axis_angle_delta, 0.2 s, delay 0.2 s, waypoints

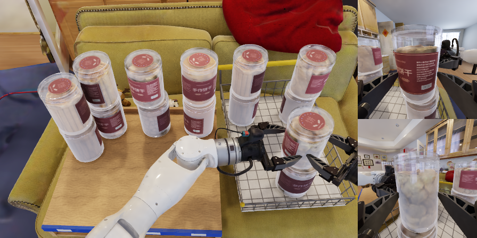R 477 -351 283, 70 72 0, 72 -70 0, 87. L 500 -284 272, 13 -99 -2, -99 -13 0, 87. Camera 4 -1 966, 65 4 -76, 1 -100 -4

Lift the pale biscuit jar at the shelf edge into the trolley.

right position: -0.3 -0.3 -0.8; rotation: 0.04 0.02 1.00 1.0; gripper: 8.7
left position: -0.3 0.1 0.2; rotation: -0.56 -0.47 -0.68 1.4; gripper: 8.7
